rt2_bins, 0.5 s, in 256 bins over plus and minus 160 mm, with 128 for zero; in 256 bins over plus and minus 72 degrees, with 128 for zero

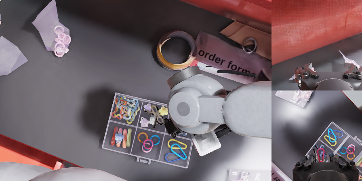R 275 -71 53, 4 -4 -100, -73 68 -5, 31. L 300 454 204, 75 -29 -59, -40 -92 -5, 89. Camera 118 -14 1052, 19 7 -98, 36 -93 0

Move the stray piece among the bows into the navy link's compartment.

0 129 128 118 128 128 128 165 128 128 128 128 128 128 0
